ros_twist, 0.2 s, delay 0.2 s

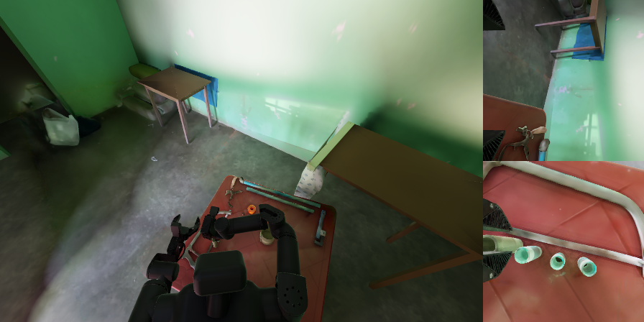R 364 71 101, 8 -1 -100, -20 -98 -1, 25. L 478 217 195, 95 -16 -27, -16 -99 1, 108. Camera -46 -55 1262, 66 -4 -75, -4 -100 2

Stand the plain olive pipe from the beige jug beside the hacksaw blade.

right_twist: {linear: {x: -0.005, y: -0.002, z: 0.000}, angular: {x: 0.00, y: 0.00, z: 0.00}}
right_gripper: {position: 0.041}
left_twist: {linear: {x: 0.000, y: 0.000, z: 0.000}, angular: {x: 0.00, y: 0.00, z: 0.00}}
left_gripper: {position: 0.108}
